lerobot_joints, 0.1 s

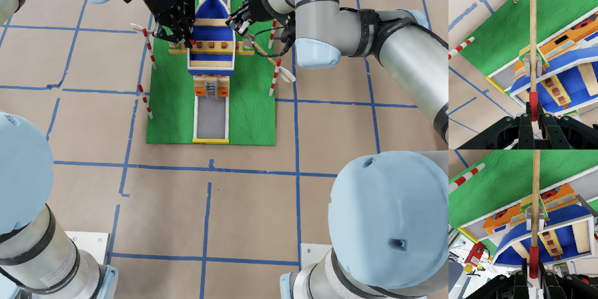R joints 96 -79 103 -142 -61 -235, 606 -43 267, 35 53 -78, -90 41 -13, 18. L joints -98 -105 -86 -82 66 296, 548 60 252, -12 -39 -92, 84 -53 12, 12. Camera -4 -44 900, 39 1 -92, 5 -100 1
{"right_j1.pos": 96.4, "right_j2.pos": -78.9, "right_j3.pos": 103.4, "right_j4.pos": -142.4, "right_j5.pos": -60.8, "right_j6.pos": -235.0, "right_grip.pos": 20, "left_j1.pos": -97.8, "left_j2.pos": -105.3, "left_j3.pos": -86.1, "left_j4.pos": -81.9, "left_j5.pos": 66.0, "left_j6.pos": 296.4, "left_grip.pos": 14}

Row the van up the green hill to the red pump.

{"right_j1.pos": 96.4, "right_j2.pos": -78.9, "right_j3.pos": 103.4, "right_j4.pos": -142.4, "right_j5.pos": -60.8, "right_j6.pos": -235.0, "right_grip.pos": 21, "left_j1.pos": -95.1, "left_j2.pos": -105.6, "left_j3.pos": -86.1, "left_j4.pos": -84.1, "left_j5.pos": 60.3, "left_j6.pos": 296.8, "left_grip.pos": 3}
